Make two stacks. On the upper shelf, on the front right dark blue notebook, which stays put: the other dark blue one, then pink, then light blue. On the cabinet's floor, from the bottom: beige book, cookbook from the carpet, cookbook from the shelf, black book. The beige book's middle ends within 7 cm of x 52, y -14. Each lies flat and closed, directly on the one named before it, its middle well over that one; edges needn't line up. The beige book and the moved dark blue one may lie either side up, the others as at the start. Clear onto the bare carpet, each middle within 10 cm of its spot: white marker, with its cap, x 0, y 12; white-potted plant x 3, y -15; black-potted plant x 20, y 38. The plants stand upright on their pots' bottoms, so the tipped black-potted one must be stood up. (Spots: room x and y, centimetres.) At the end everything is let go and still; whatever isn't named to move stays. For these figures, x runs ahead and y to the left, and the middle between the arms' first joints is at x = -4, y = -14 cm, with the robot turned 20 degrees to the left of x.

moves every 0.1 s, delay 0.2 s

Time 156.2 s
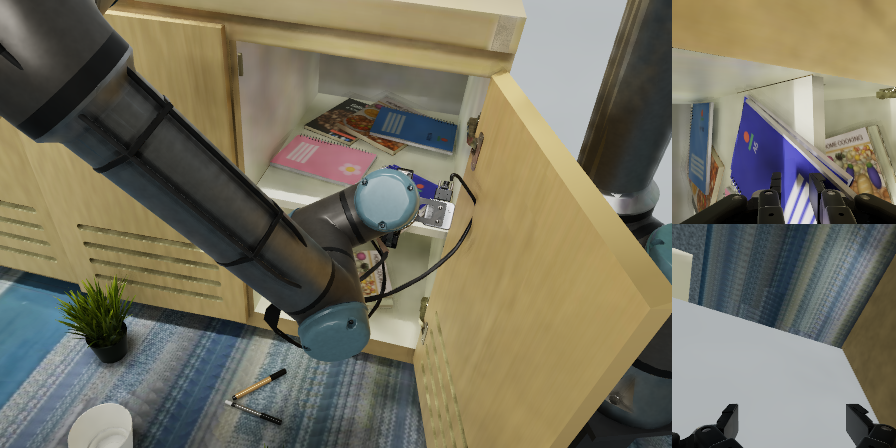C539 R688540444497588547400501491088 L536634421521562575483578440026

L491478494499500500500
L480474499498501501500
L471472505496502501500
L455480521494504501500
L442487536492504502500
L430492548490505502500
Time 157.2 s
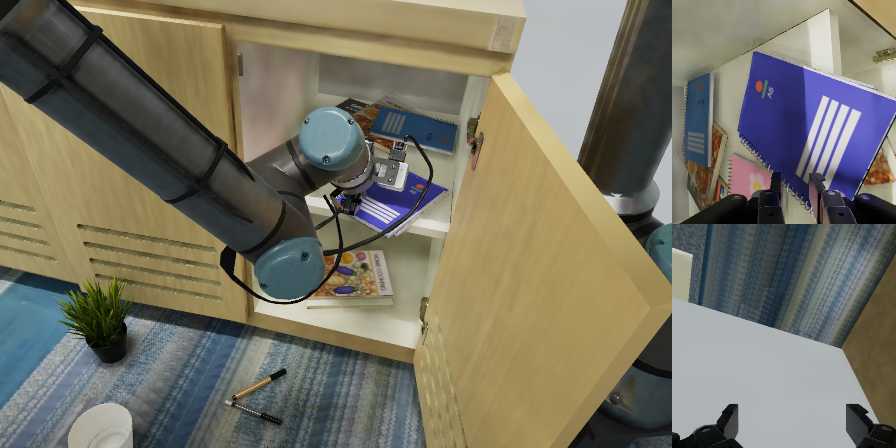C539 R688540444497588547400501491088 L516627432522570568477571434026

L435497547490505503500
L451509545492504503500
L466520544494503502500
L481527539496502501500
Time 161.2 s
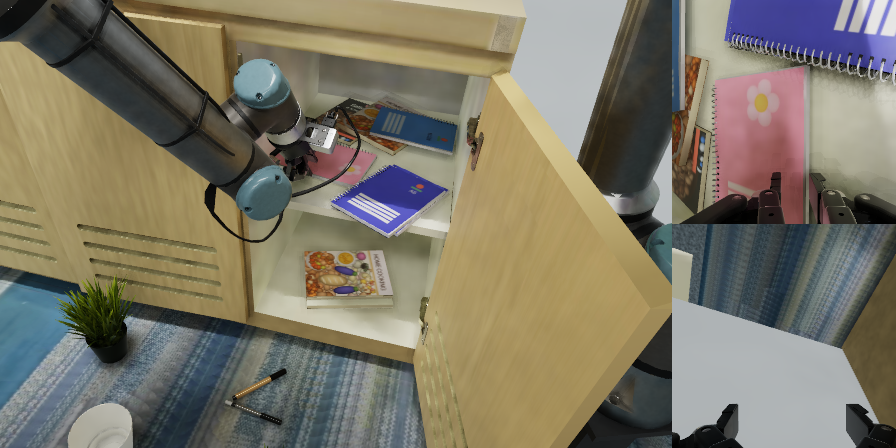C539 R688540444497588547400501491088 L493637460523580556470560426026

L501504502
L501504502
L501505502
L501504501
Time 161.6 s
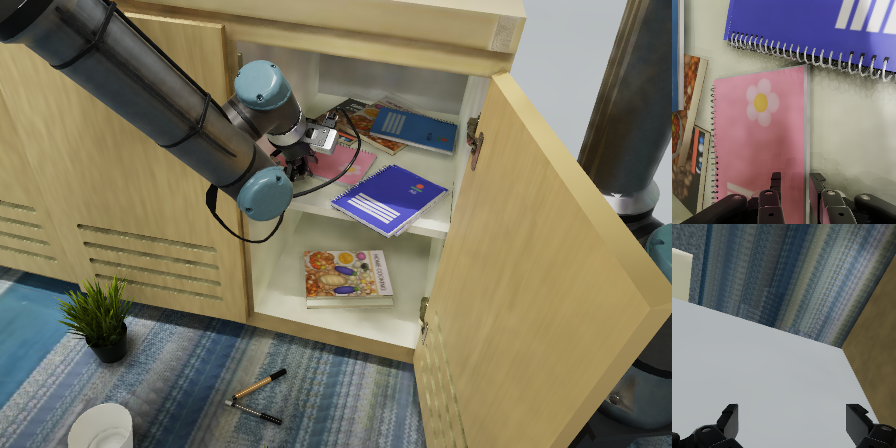C539 R688540444497588547400501491088 L493638460523580556470560426026

L501504501
L501504501
L500504500
L500504500
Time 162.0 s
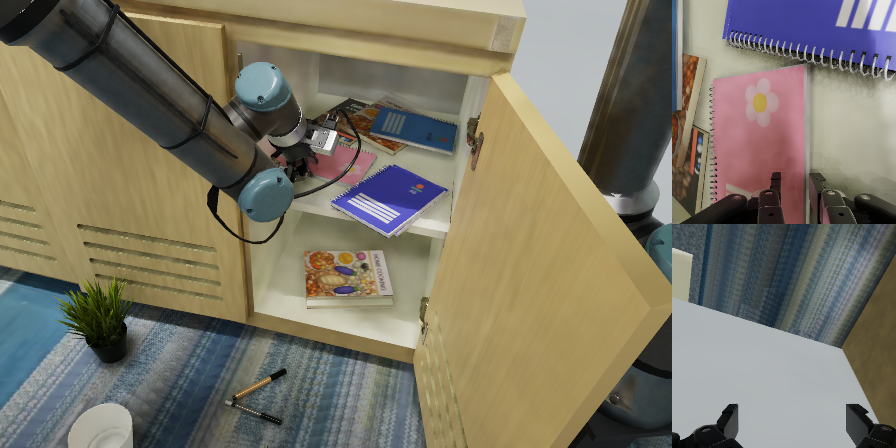C539 R688540444497588547400501491088 L493638460523580556470560426026

L500504500
L500505500
L500505500
L500505500
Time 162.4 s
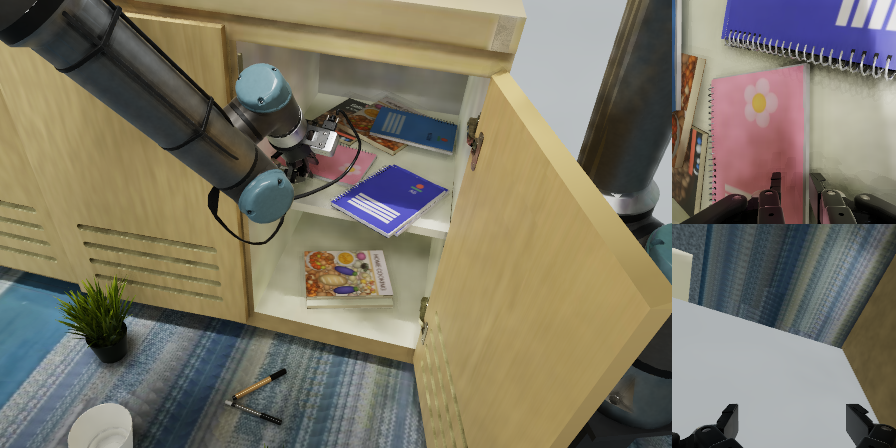C539 R688540444497588547400501491088 L493639460523580556470560426026

L500505500
L500504500
L500504500
L500504500
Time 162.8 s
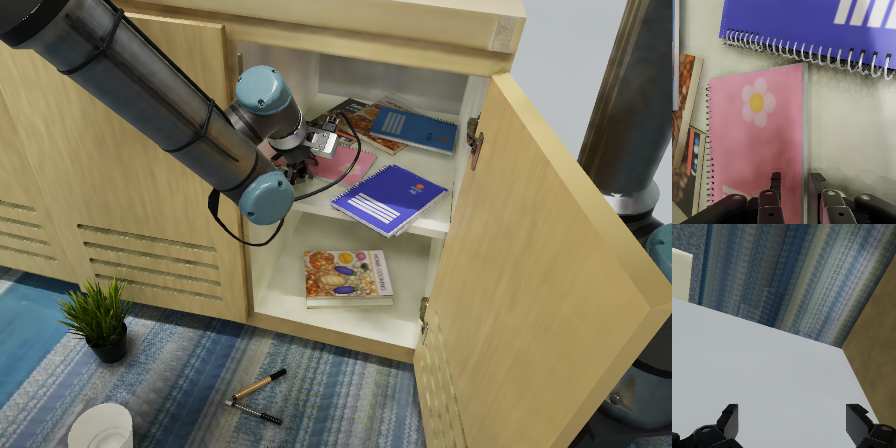C539 R688540444497588547400501491088 L493640460523580556470560426026

L500504500
L500500500
hold
L500499500
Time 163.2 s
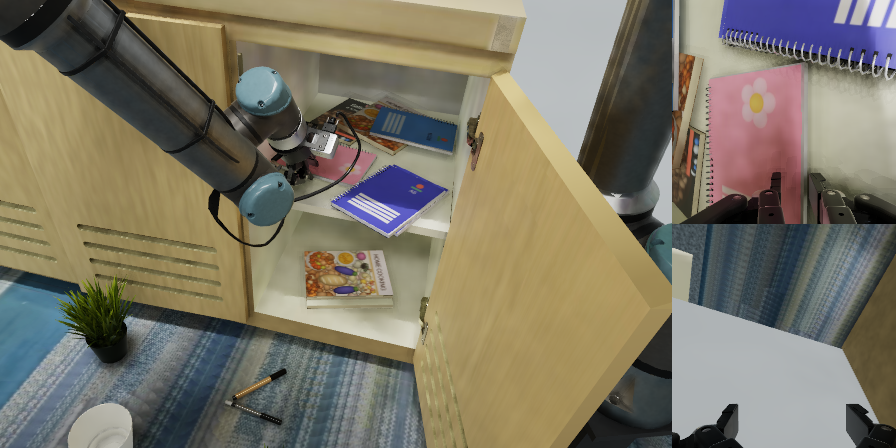C539 R688540444497588547400501491088 L494640461523580556470561426026

L500498499
L499497499
L500496500
L500496500
L500498500
hold
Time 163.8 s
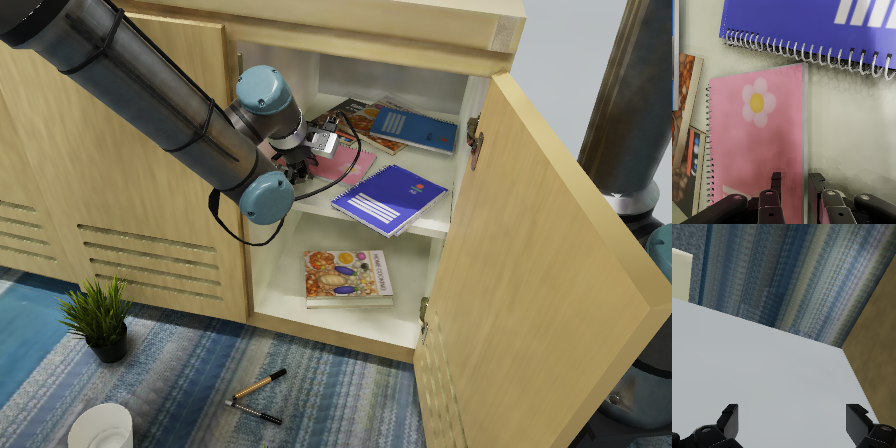C539 R688540444497588547400501491088 L493639460523580556470560426026

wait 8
L501501501
L501502502
L502502503
L502502504
L502503505
L502503505
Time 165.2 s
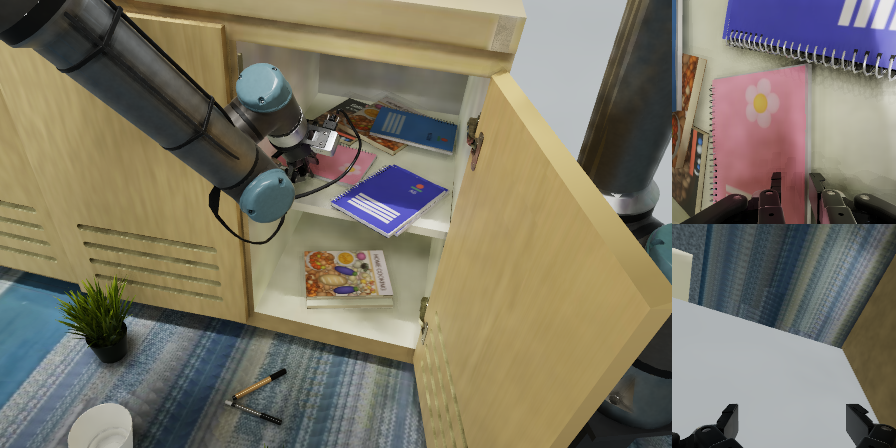C539 R688540444497588547400501491088 L494639461523580556470561426026

L501502505
L501501504
L501501503
L501500503
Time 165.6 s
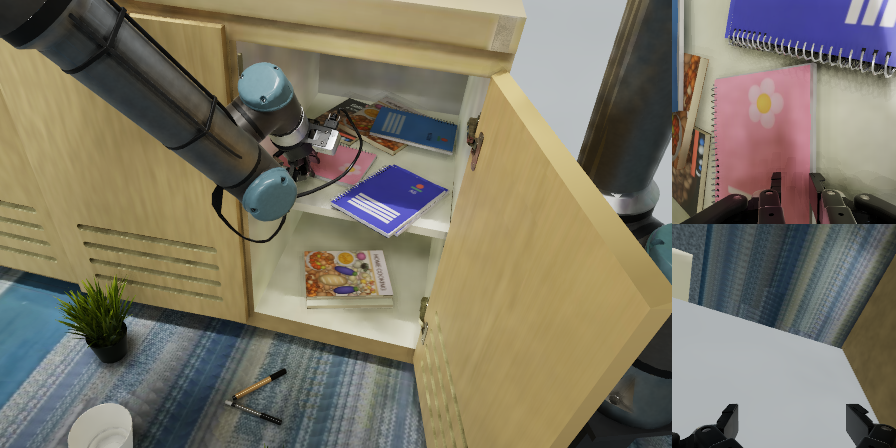C539 R688540444497588547400501491088 L494639462523580556470561426026

L501500503
L501500503
L501500503
L501500503
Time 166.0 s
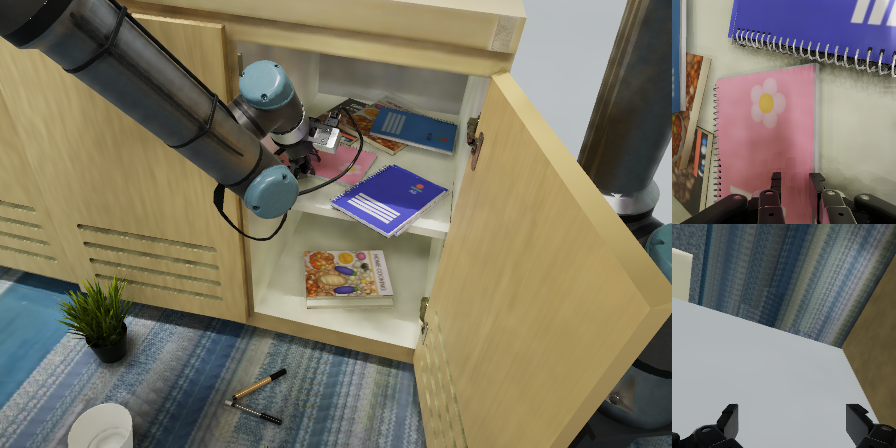C539 R688540444497588547400501491088 L495638463523580556470561426026

L501501503
L501501503
L501501503
L501500503
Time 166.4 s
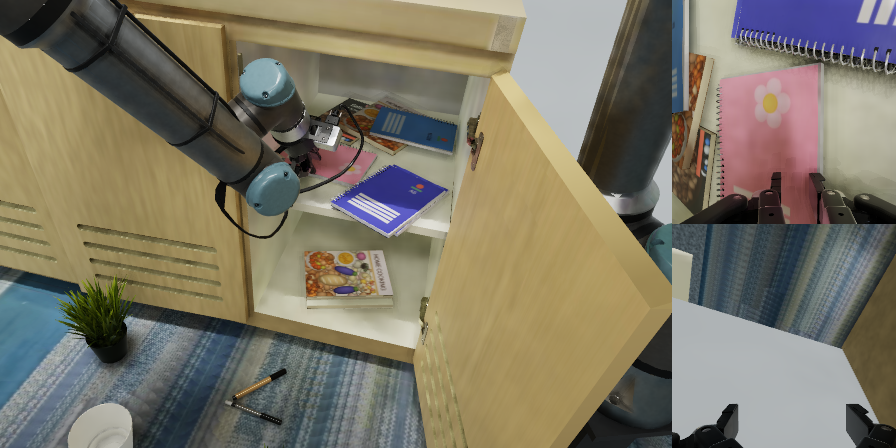C539 R688540444497588547400501491088 L495638464523580556470561426026

L501500503
L501500503
L501500503
L501500503
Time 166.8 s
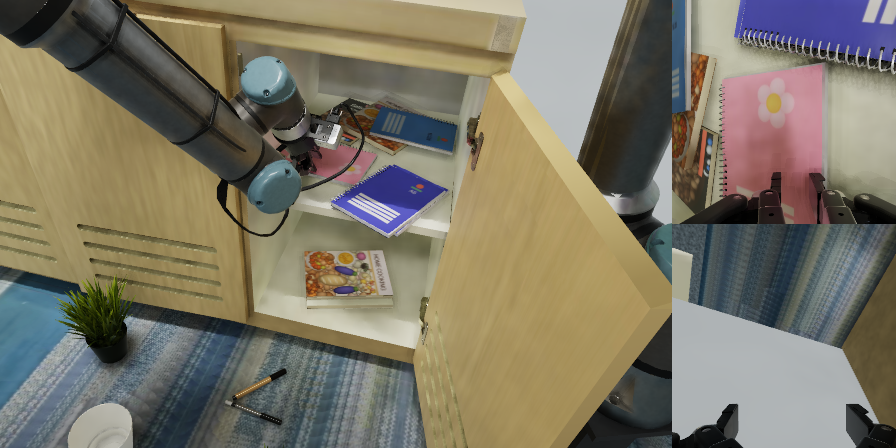C539 R688540444497588547400501491088 L495637464523580556470561426026

L501501502
L501501502
L499502499
L498503496
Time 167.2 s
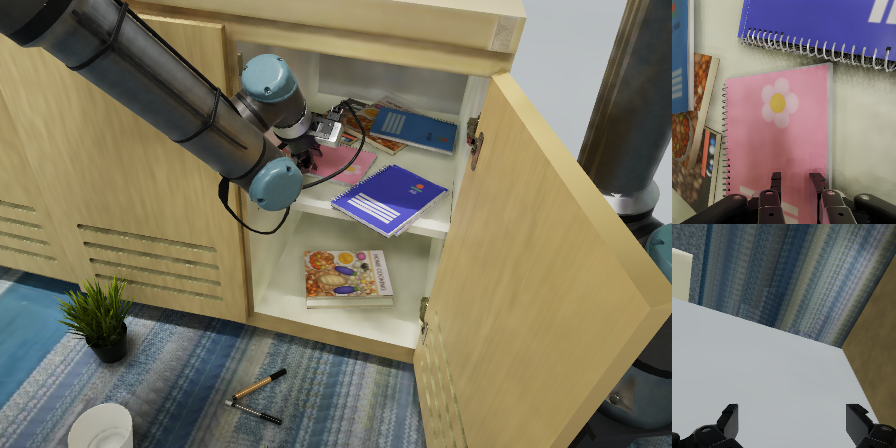C539 R688540444497588547400501491088 L495637465523580556470561426026

L498506495
L498509495
L500508498
L501508501
L501507503
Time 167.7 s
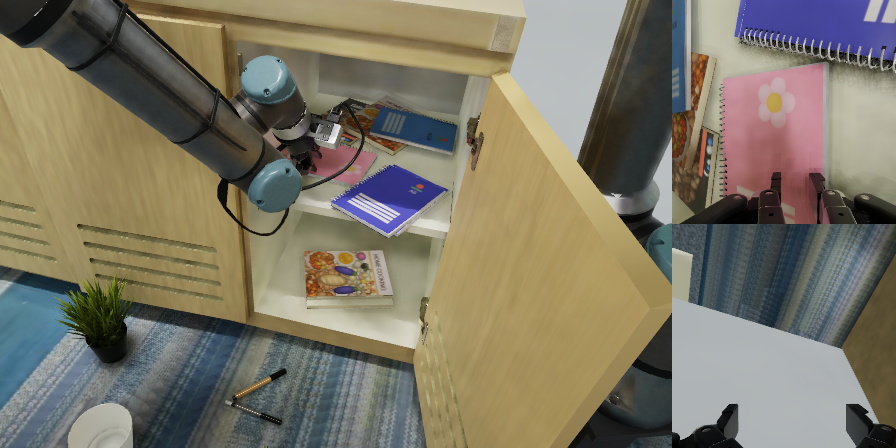C539 R688540444497588547400501491088 L495637464523580556470561426026

L502504504
L501503504
L501502504
L501498504
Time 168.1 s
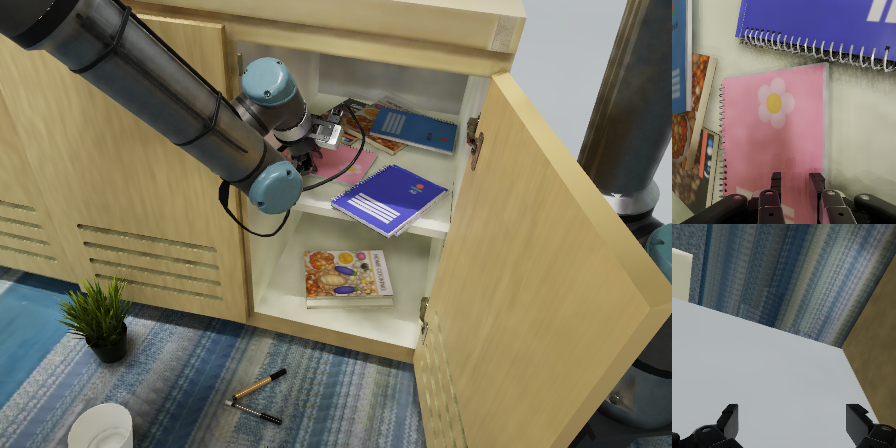C539 R688540444497588547400501491088 L496638465524579556470561426026

L501495504
L501491503
L501488503
L501488502
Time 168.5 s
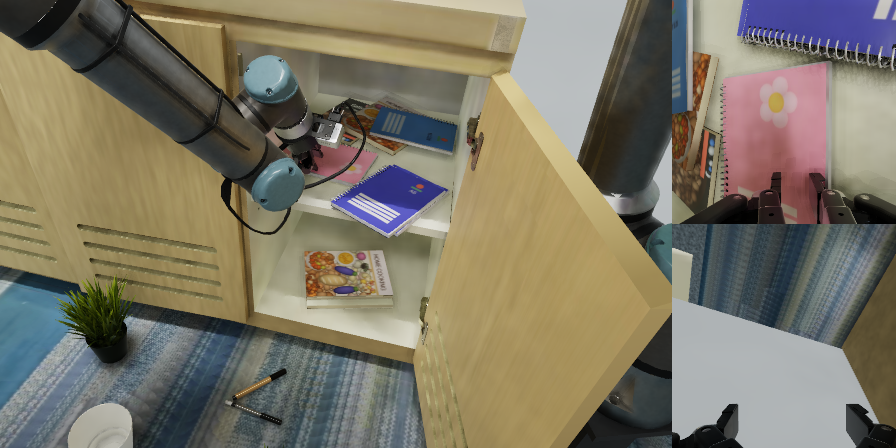C539 R688540444497588547400501491088 L496637466523580556470560426026

L501491502
L501494501
L500496501
L500498500
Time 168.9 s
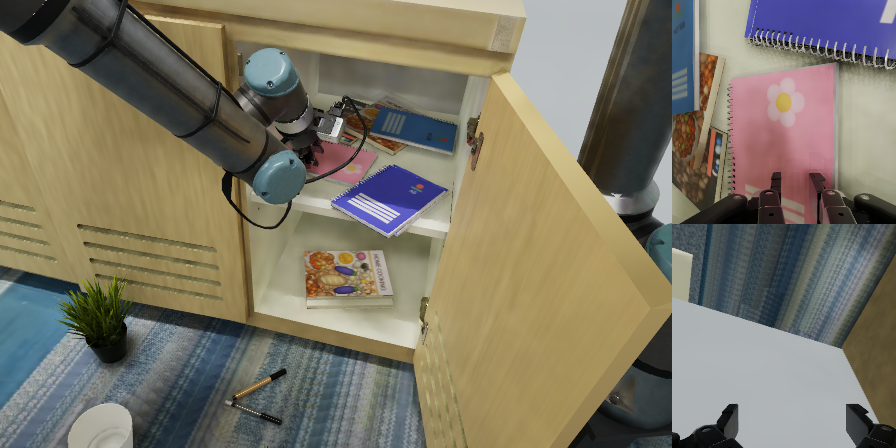C539 R688540444497588547400501491088 L496635467523580556470560426026

hold
hold
hold
hold
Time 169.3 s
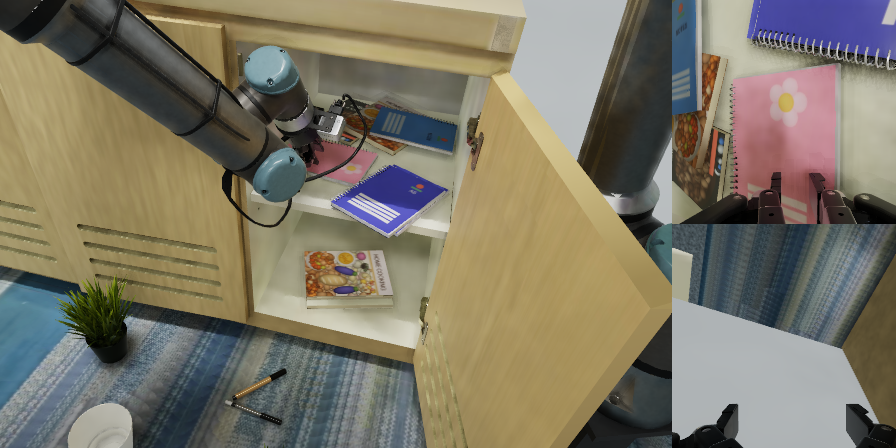C539 R688540444497588547400501491088 L496634467523580556470560426026

hold
L501501496
L502501492
L502502488
L502502486
L503502485
L502502487
L501505488
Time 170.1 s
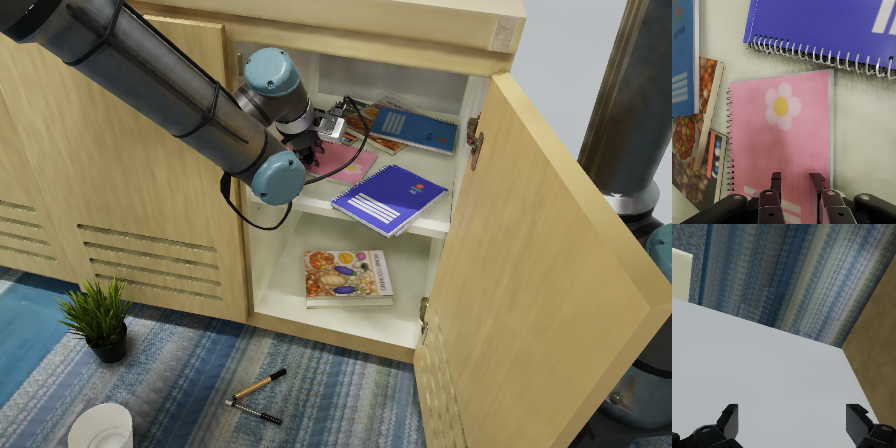C539 R688540444497588547400501491088 L497635464523580556470560426026

L499508489
L499507492
L499509494
L499511496
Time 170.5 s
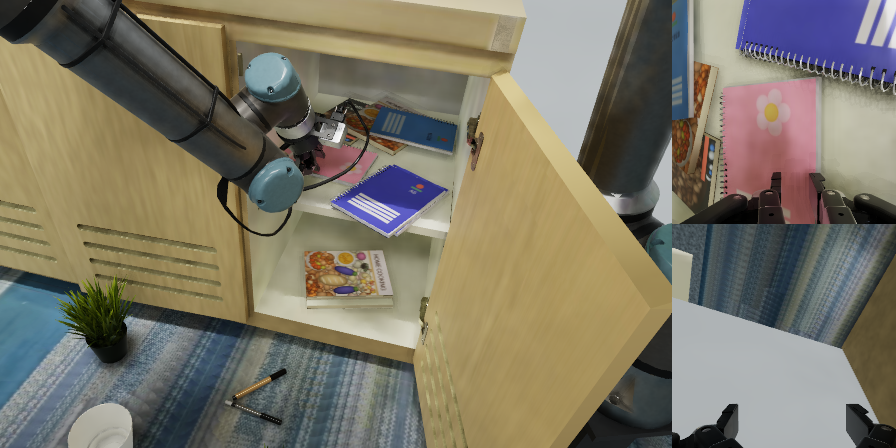C539 R688540444497588547400501491088 L497636461523580556470560426026

L499512498
L499513499
L500511500
L500509501
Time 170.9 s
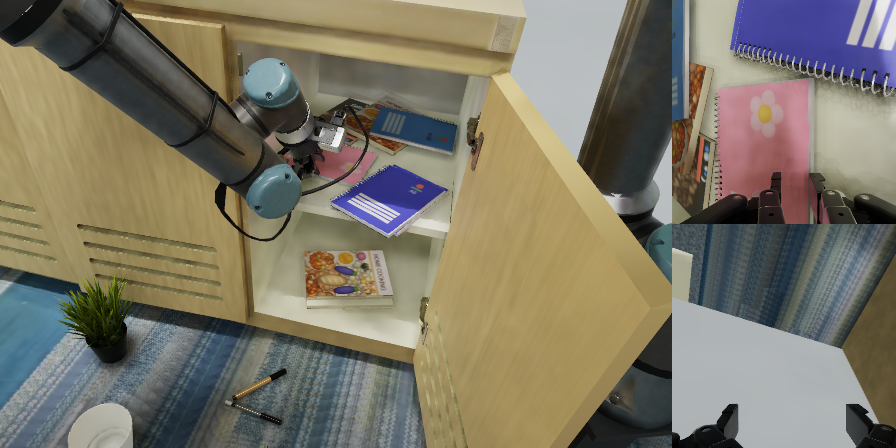C539 R688540444497588547400501491088 L497637460523580556470561426026

L501506503
L501505504
L502503505
L502503505
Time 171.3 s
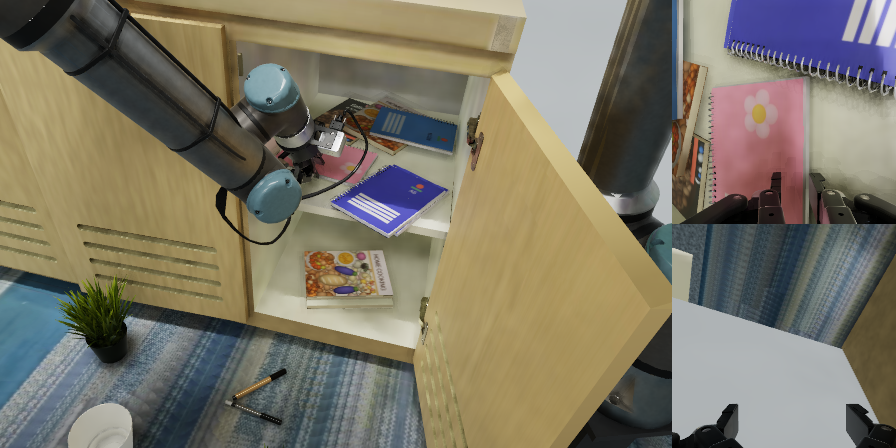C539 R688540444497588547400501491088 L497639461523580556470560426026

L502502505
L501502505
L501501505
L501501505
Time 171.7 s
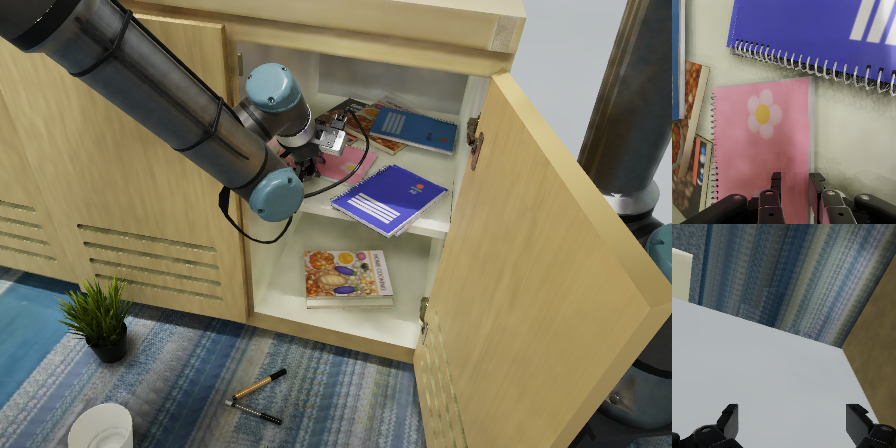C539 R688540444497588547400501491088 L497639462523580556470561426026

L501501505
L502501505
L502501505
L502501505
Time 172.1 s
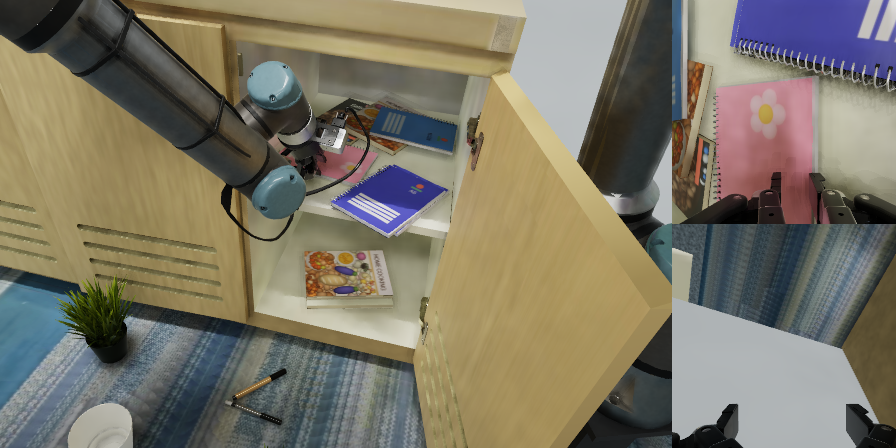C539 R688540444497588547400501491088 L498638463523580556470561426026

L502501505
L501501504
L501501503
L501502503
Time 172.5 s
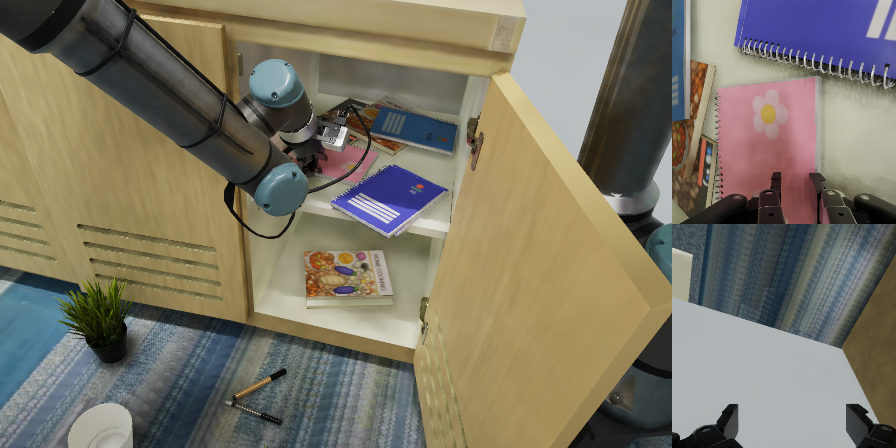C539 R688540444497588547400501491088 L498638464523580556470561426026

L501502503
L501502503
L501501503
L501501503
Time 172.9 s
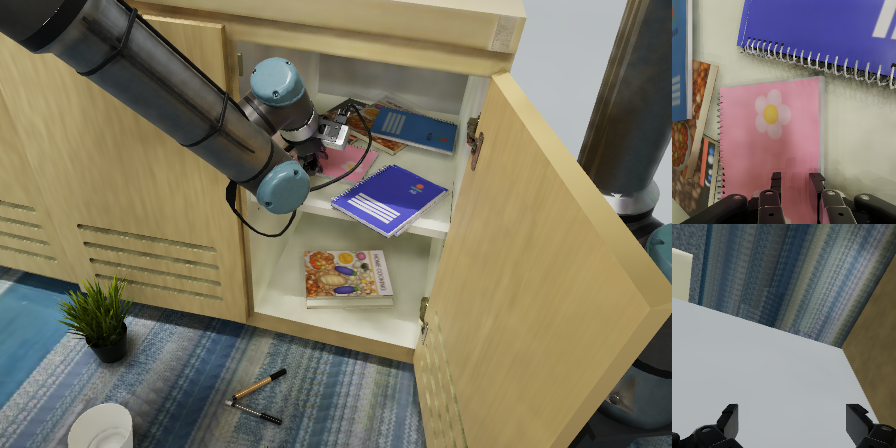C539 R688540444497588547400501491088 L499638465523580556470561426026

L501500504
L501500504
L501500504
L501500504
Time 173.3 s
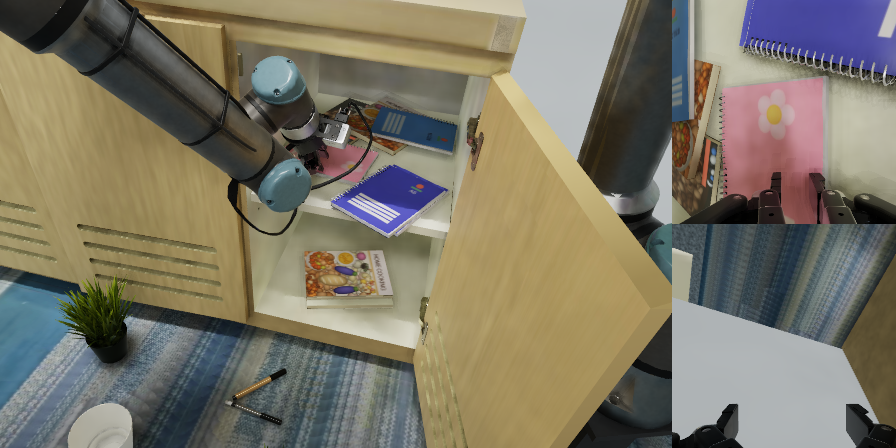C539 R688540444497588547400501491088 L499637466523580556470561426026

L500500503
hold
hold
L500502500
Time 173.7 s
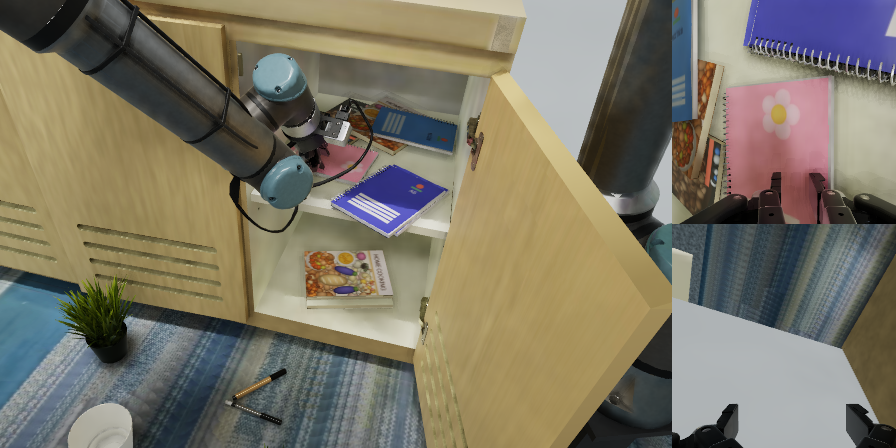C539 R688540444497588547400501491088 L499637466523580556470561426026

L500502500
L500502500
L500502500
hold
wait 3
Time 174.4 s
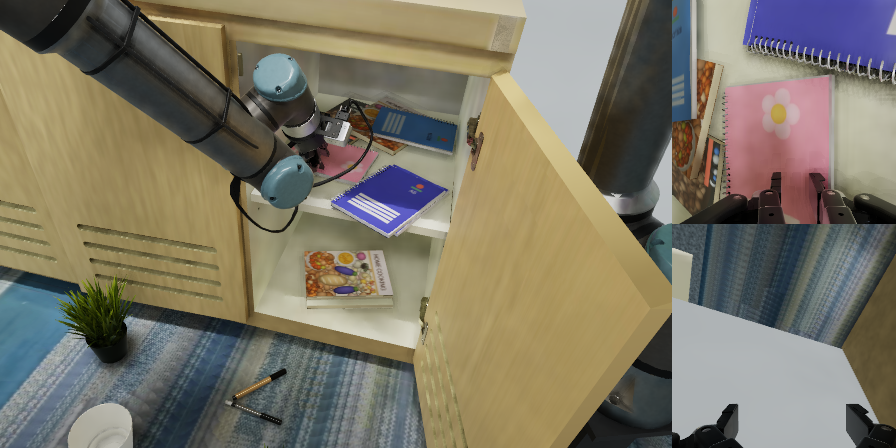C539 R688540444497588547400501491088 L499637467523580556470560426026

hold
L498500496
L497500493
L496500490
L496499488
L495499488
L496499490
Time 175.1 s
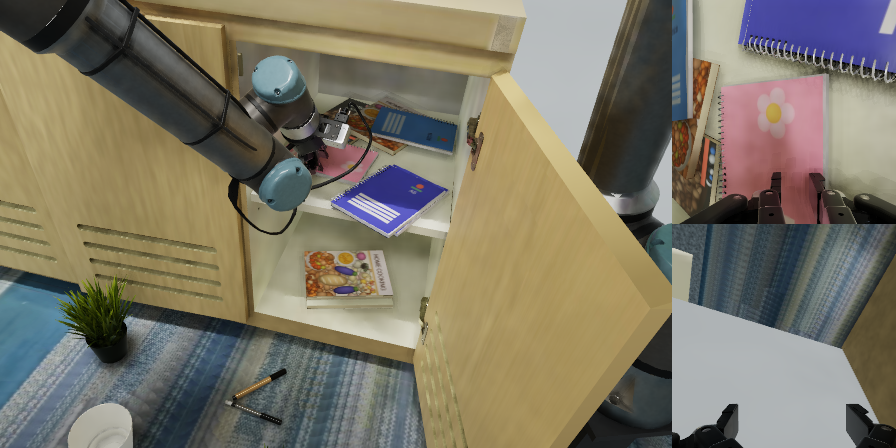C539 R688540444497588547400501491088 L498638465523580556470560426026

L497500491
L497501492
L498500494
L499501496
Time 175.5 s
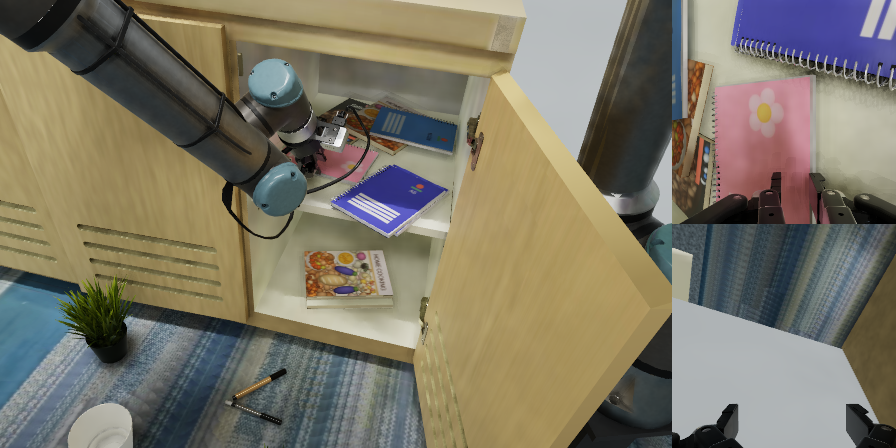C539 R688540444497588547400501491088 L497638463523580556470560426026

L499502497
L500502498
L500503499
L500503499
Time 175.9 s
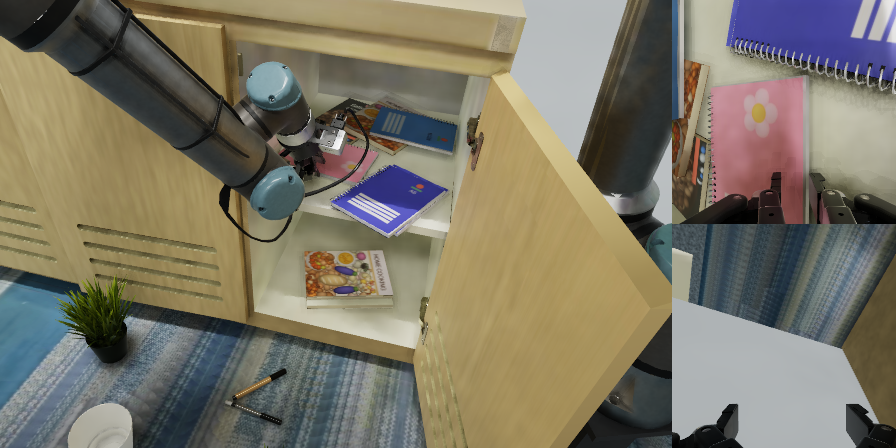C539 R688540444497588547400501491088 L497639462523580556470560426026

L500504500
L500503501
L501503502
L501502503
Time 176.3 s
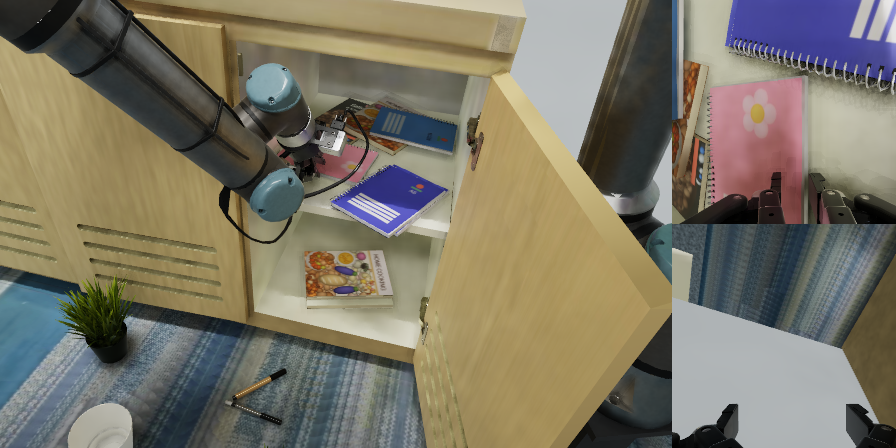C539 R688540444497588547400501491088 L497639462523580556470560426026

L501501503
L501500504
L501500504
L502500504
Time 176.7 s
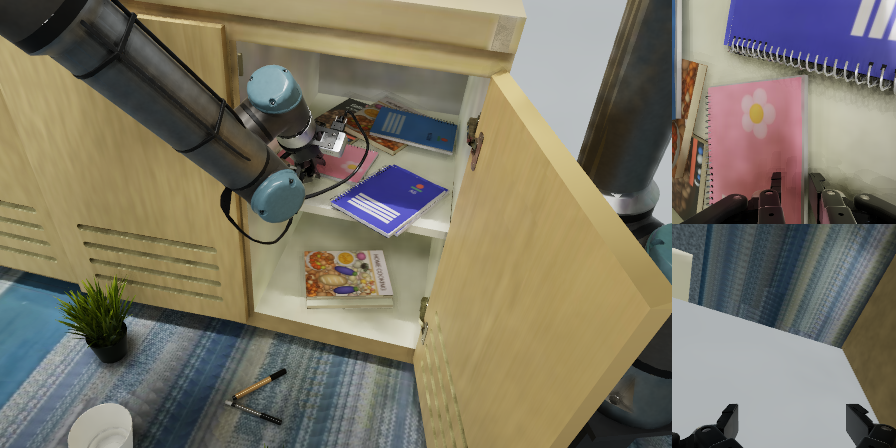C539 R688540444497588547400501491088 L497640462523580556470560426026

L501500503
L501500503
L501500503
L501500503
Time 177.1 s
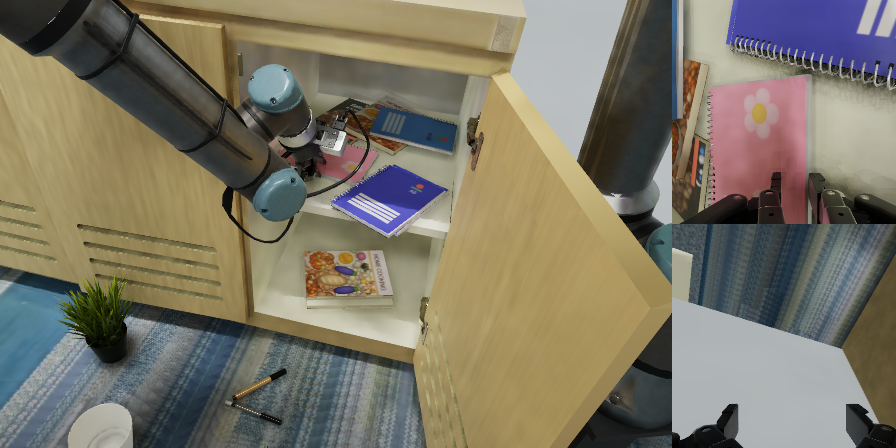C539 R688540444497588547400501491088 L498640463523580556470560426026

L501500502
L501500502
L501500503
L501500503
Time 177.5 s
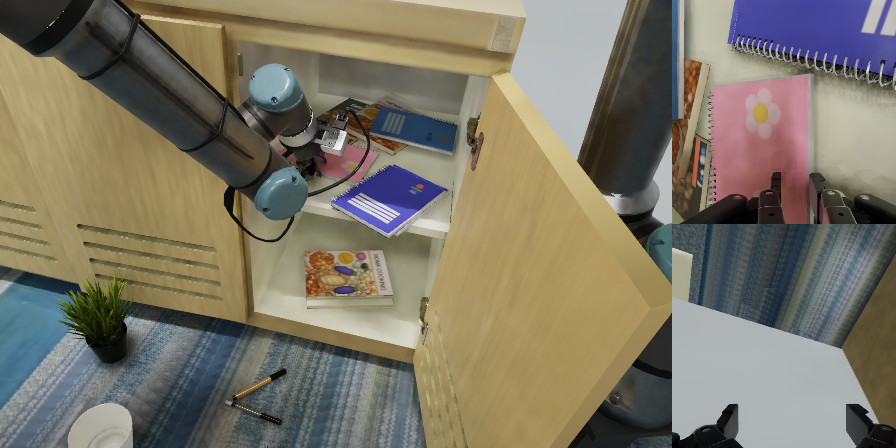C539 R688540444497588547400501491088 L498640464523580556470560426026

L501500503
L501500503
L501500502
hold
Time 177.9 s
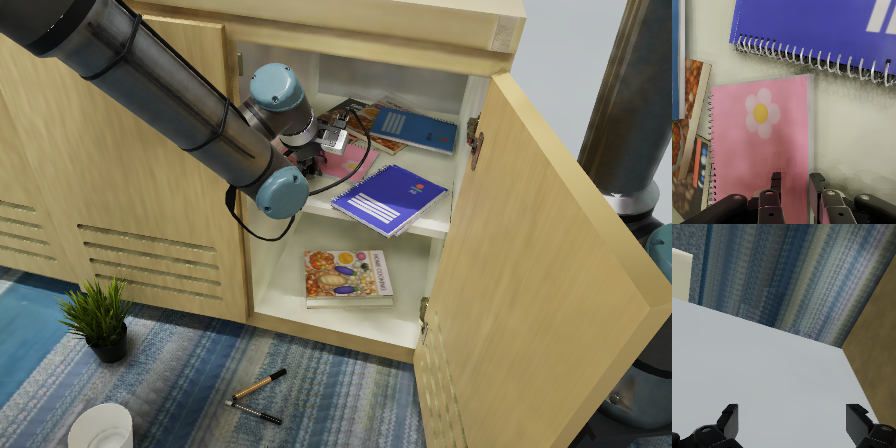C539 R688540444497588547400501491088 L498640465523580556470560426026

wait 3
L500499499
L500498499
L500498500
L500498501
L501498501
L501498502
L501498503
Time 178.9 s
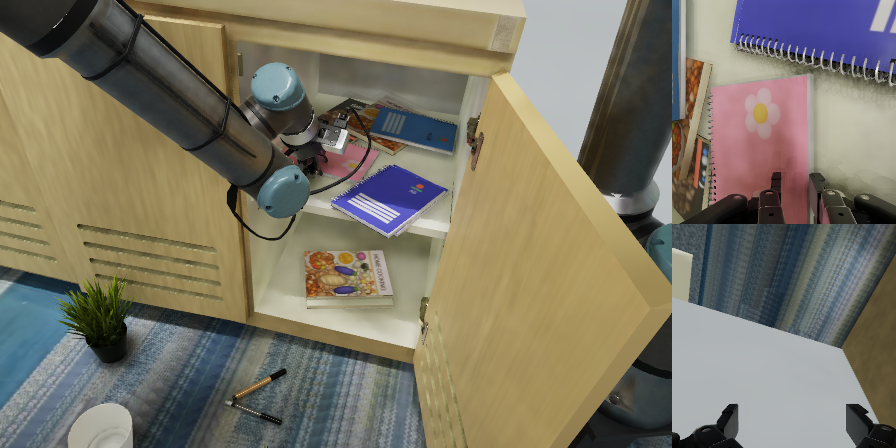C539 R688540444497588547400501491088 L498640465523580556470560426026

L501499503
L501499504
L501500504
L501500503
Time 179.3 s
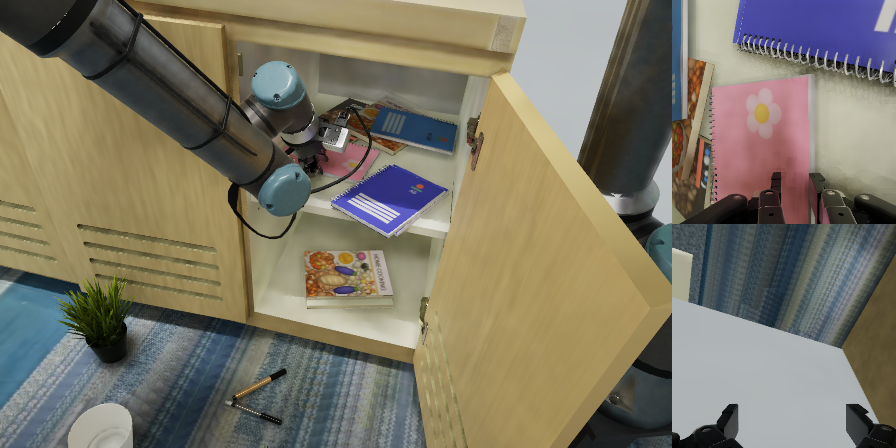C539 R688540444497588547400501491088 L499640466523580556470560426026

L501500502
hold
hold
hold
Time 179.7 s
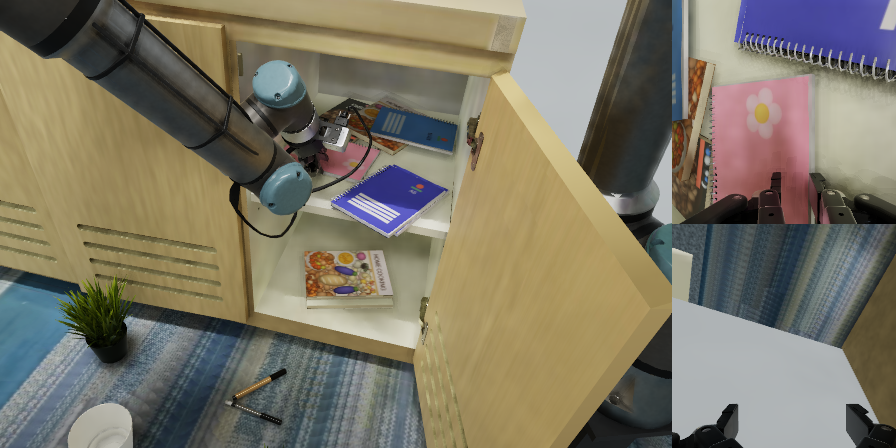C539 R688540444497588547400501491088 L499640466523580556470560426026

hold
L500500501
L501499501
L501499502
L501498502
L501497503
L501496503
L501496503
L501495503
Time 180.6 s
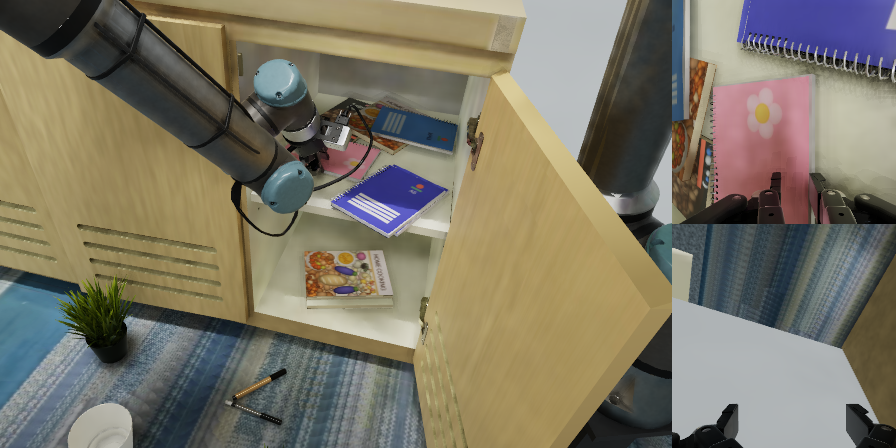C539 R688540444497588547400501491088 L499639467523580556470560426026

L501495503
L501494503
L501494502
L501495502
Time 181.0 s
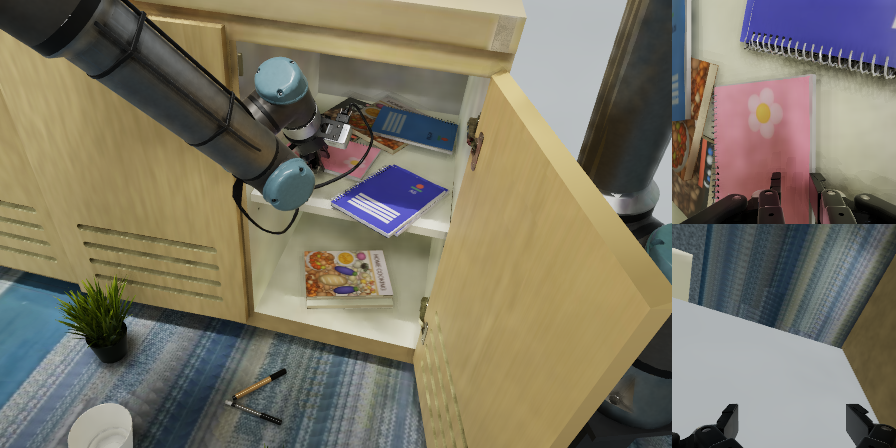C539 R688540444497588547400501491088 L499639468523580556470560426026

L501495501
L501496501
L501496500
L501496500
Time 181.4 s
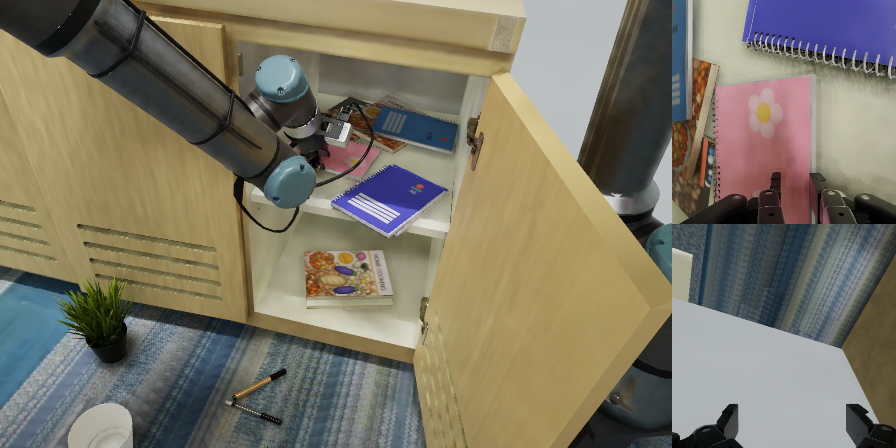C539 R688540444497588547400501491088 L499638468523580556470560426026

L501497500
L500498500
hold
hold
hold
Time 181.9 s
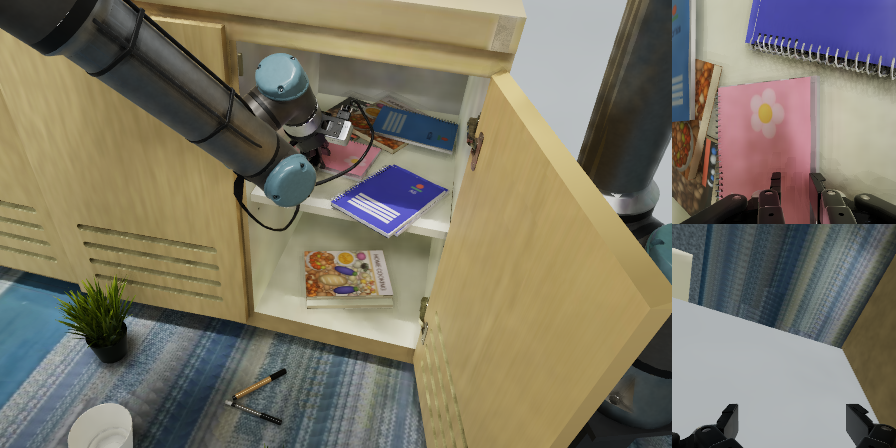C539 R688540444497588547400501491088 L500637468523580556470560426026

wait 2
L499501498
L498502496
L498504496
L499506496
L500506499
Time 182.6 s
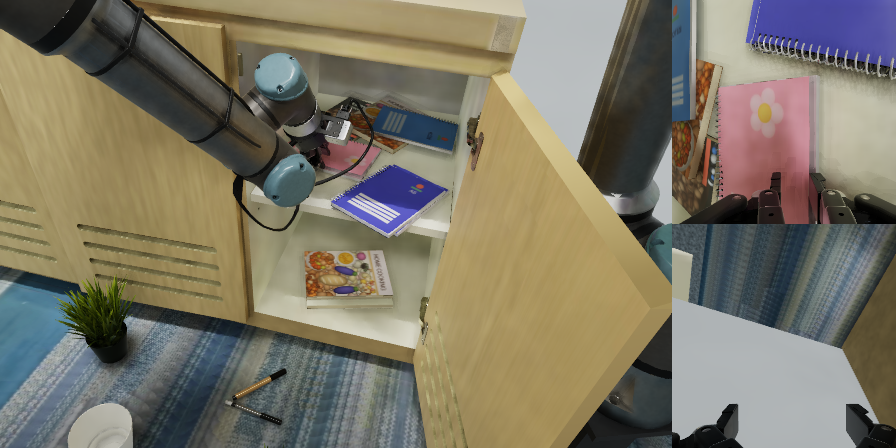C539 R688540444497588547400501491088 L499637468523580556470560426026

L501506501
L501505503
L501505504
L502502505
